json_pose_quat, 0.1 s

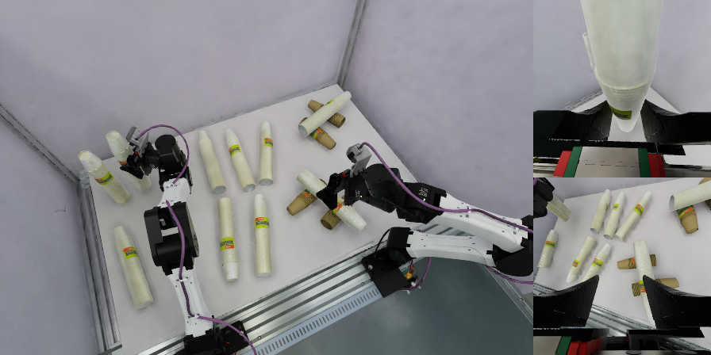R 218 -165 221, 84 30 -45, 19 -94 -28, 85. L 586 349 190, 57 82 -1, 82 -57 -1, 46. Camera -98 181 1002, 47 -22 -86, -43 -90 0
{"right": {"position": [0.218, -0.165, 0.221], "rotation": [0.170, -0.851, -0.009, -0.497], "gripper": 0.085}, "left": {"position": [0.586, 0.349, 0.190], "rotation": [0.330, -0.631, -0.324, -0.623], "gripper": 0.046}}

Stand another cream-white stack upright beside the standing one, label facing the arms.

{"right": {"rotation": [0.170, -0.851, -0.010, -0.498]}, "left": {"position": [0.588, 0.350, 0.184], "rotation": [0.327, -0.629, -0.327, -0.625], "gripper": 0.032}}
